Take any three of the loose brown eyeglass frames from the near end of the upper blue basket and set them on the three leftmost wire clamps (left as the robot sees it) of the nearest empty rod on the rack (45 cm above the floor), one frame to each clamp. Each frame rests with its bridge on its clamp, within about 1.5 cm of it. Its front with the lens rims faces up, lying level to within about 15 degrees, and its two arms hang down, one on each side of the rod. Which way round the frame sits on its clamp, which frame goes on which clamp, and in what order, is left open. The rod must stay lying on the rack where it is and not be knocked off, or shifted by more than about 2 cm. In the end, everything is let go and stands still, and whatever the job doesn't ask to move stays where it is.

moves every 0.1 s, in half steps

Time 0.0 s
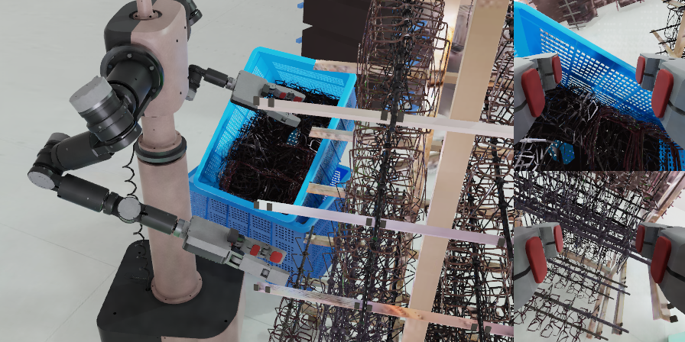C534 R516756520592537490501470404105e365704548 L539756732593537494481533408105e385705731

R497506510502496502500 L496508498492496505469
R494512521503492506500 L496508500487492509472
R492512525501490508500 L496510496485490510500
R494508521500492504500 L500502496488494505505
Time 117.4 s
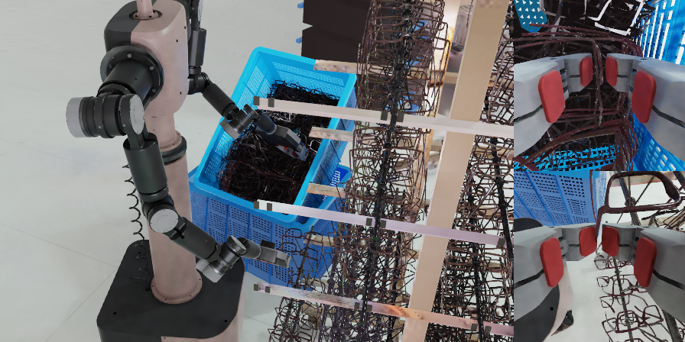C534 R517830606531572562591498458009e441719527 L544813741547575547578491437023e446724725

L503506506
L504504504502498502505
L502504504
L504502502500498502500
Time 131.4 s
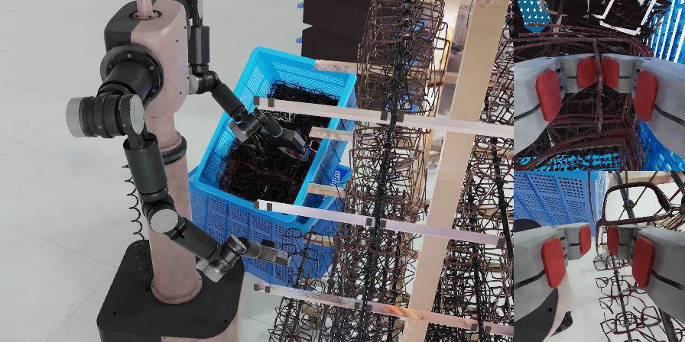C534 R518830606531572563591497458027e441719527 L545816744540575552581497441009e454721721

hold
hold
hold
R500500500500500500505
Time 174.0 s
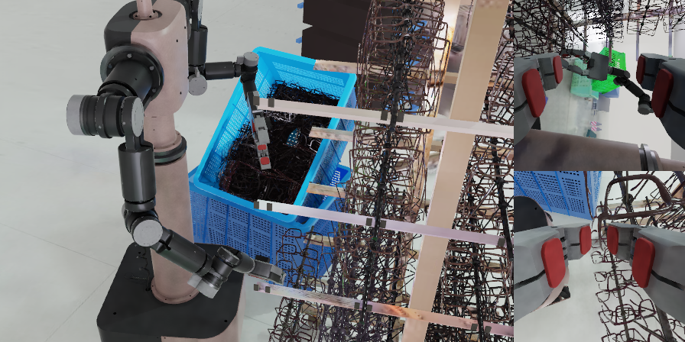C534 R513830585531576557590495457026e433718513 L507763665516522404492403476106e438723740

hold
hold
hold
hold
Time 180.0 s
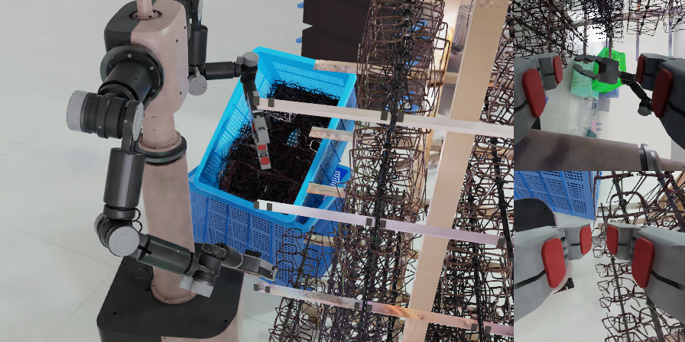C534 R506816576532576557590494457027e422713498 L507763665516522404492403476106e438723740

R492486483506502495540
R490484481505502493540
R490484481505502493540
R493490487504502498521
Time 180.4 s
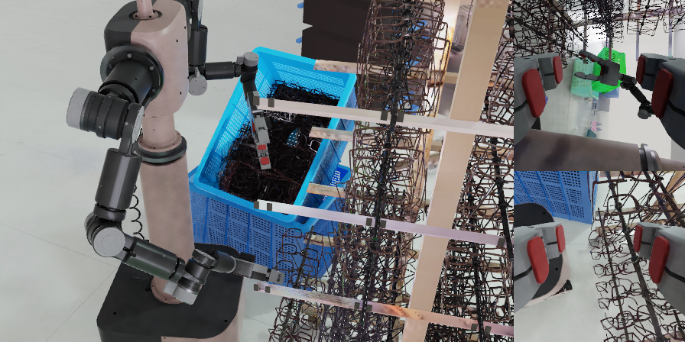C534 R504813571536572560589492456104e414713498 L507763665516522404492403476106e438723740

R495488486506504497505
R492482483507502493500
R488484481505502493500
R490484481506502495500
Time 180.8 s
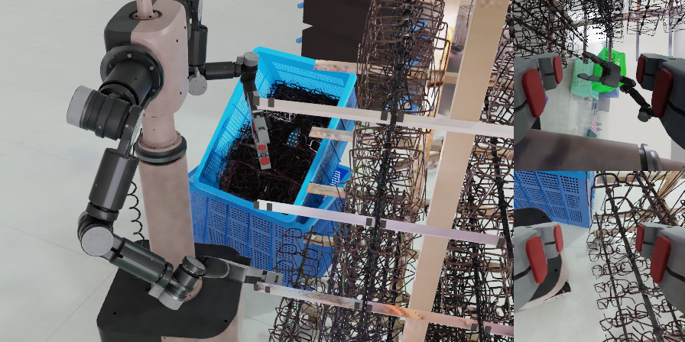C534 R502809568540567562588491454106e408713498 L507763665516522404492403476106e438723740

R493490487
R495490488504502496500
R492484483505502493500
R490482481507504493500
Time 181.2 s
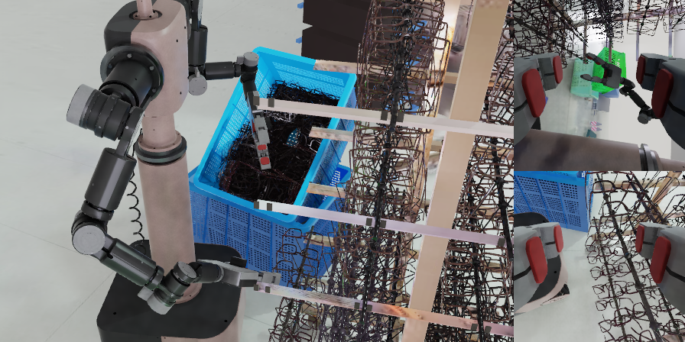C534 R501806565542564564587489453106e404713499 L507763665516522404492403476106e438723740

R490484481507504493500
R493490489
R495490488504500496500
R492484483505502493500
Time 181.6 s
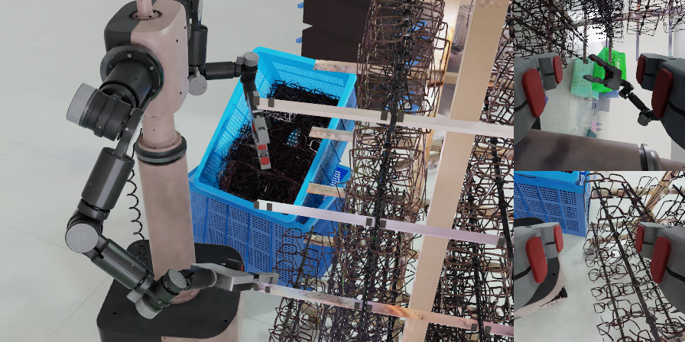C534 R499803561547559566586487451106e400712501 L507763665516522404492403476106e438723740

R492484479506504495500
R490484481506502495500
R495488488504502496500
R498496496
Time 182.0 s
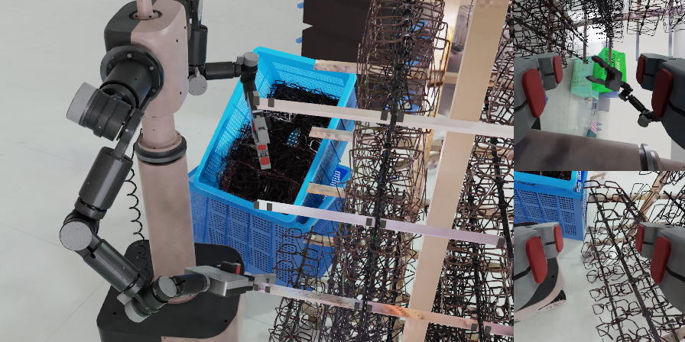C534 R498800558549555567585487449106e397712502 L507763665516522404492403476106e438723740

hold
hold
hold
hold
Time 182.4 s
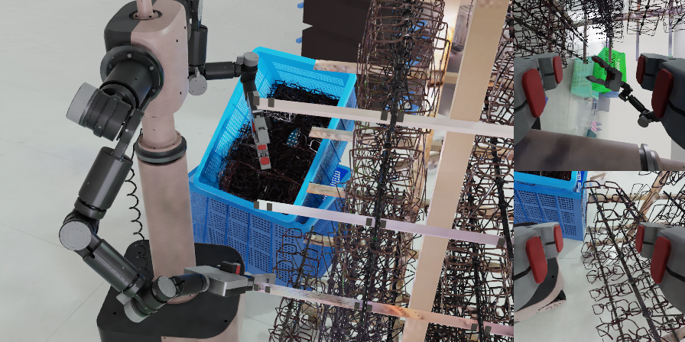C534 R497800558550555567585486449106e397712502 L507763665516522404492403476106e438723740

hold
hold
hold
hold
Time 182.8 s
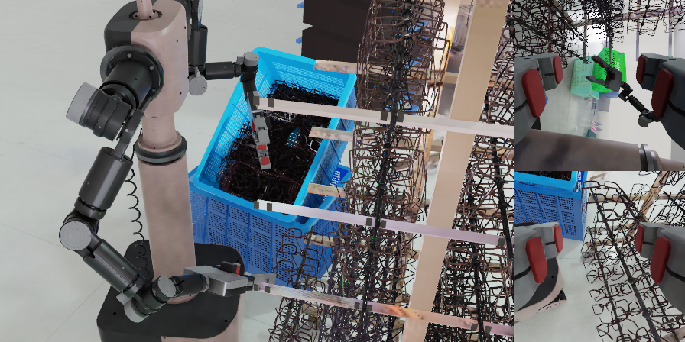C534 R497800558550555567585486449106e397712502 L507763665516522404492403476106e438723740

hold
hold
hold
hold
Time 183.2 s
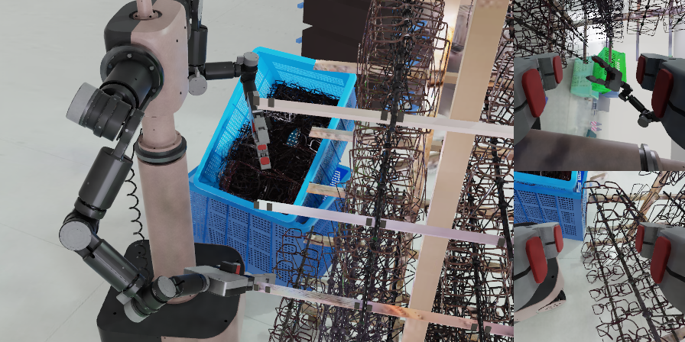C534 R497800558550555567585486449106e397712502 L507763665516522404492403476106e438723740

done
